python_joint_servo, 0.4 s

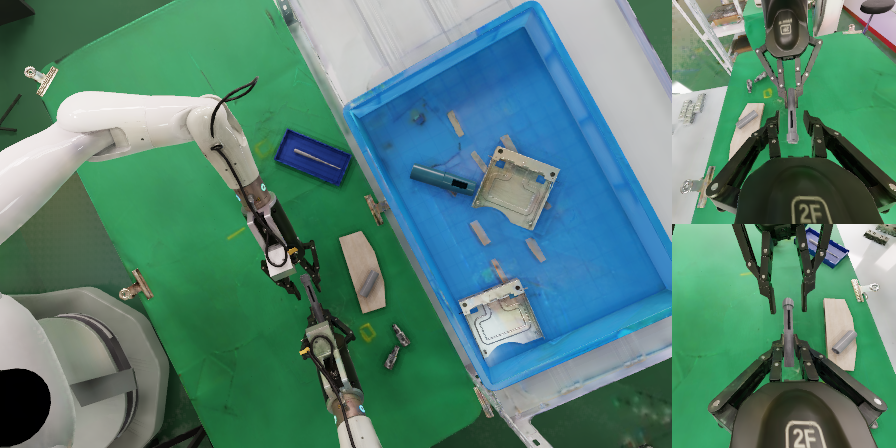R joints 88 -51 -55 44 -75 -83 -1, 415 -119 76, 3 67 -75, 100 -5 0, 16. L joints -80 65 49 -56 77 71 0, 416 -68 104, 3 -81 -58, -99 4 -11, 41. Camera 500 -25 1256, 3 5 -100, 91 -41 0
right.servo_j([1.543, -0.887, -0.963, 0.770, -1.307, -1.448, -0.026])
right.gripper.move(0.016)
left.servo_j([-1.398, 1.128, 0.860, -0.983, 1.336, 1.244, -0.005])
left.gripper.move(0.041)

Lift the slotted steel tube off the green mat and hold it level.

right.servo_j([1.546, -0.892, -0.964, 0.765, -1.304, -1.448, -0.029])
right.gripper.move(0.000)
left.servo_j([-1.393, 1.134, 0.860, -0.972, 1.336, 1.241, 0.006])
left.gripper.move(0.040)
